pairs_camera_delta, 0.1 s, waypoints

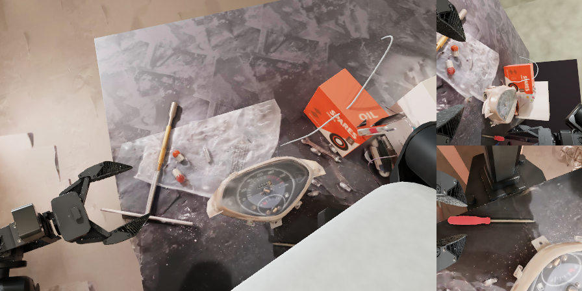R 246 204 697, -15 36 92, 8 -92 38, 44. L -143 84 675, 87 -33 36, 42 89 -19, 92. Camera 783, 0 -29 -96

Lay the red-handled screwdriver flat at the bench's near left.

R: position x=-3 y=+10 z=+22 rotation rx=-0.4 ry=+0.3 rz=-0.1 grip=-5 | L: position x=+1 y=+0 z=+0 rotation rx=-0.1 ry=+0.3 rz=+0.7
